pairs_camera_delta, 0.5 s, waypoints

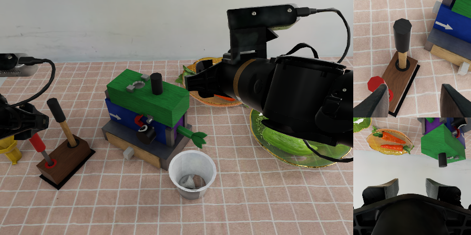R 72 -79 430, -16 -27 95, -98 15 -12, 51. L -254 7 440, 14 6 99, 99 2 -14, 41. Camera 529, -3 -70 -71

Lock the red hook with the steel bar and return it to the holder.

R: position x=+105 y=+34 z=-43 rotation rx=-2.9 ry=+2.0 rz=+0.3 grip=+1 | L: position x=-36 y=+32 z=+26 rotation rx=-1.7 ry=-10.5 rz=-5.8 grip=+1
